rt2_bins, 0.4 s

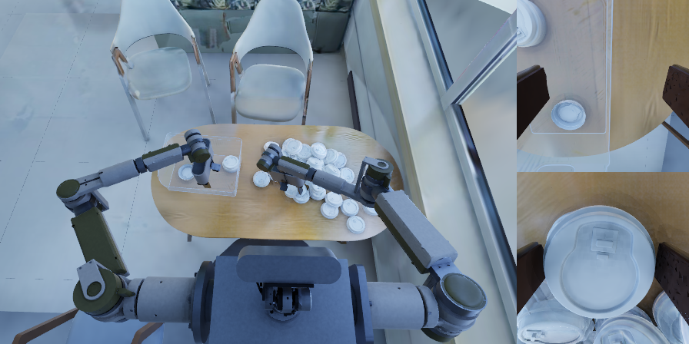R 479 -90 57, -14 -30 -94, 40 86 -33, 79. L 472 260 197, 0 -1 -100, -100 8 0, 84. Camera -18 35 1268, 43 2 -90, 3 -100 -1

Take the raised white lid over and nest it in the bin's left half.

0 125 134 144 135 132 129 139 127 110 128 100 128 131 0
